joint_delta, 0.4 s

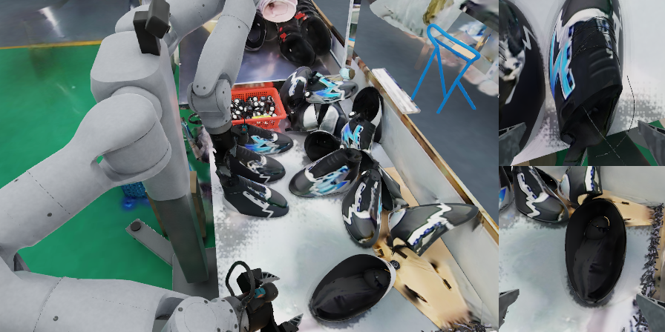R joints 6 49 -34 -119 51 6 33, 253 -407 204, 77 29 -58, 35 -94 0, 82. L joints 158 75 -144 -141 -170 -16 57, 180 20 170, 16 -4 -99, -31 -95 -2, 82. Camera 141 -603 850, 11 66 -74, 99 -16 0

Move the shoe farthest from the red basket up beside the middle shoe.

L499477477492498508514501
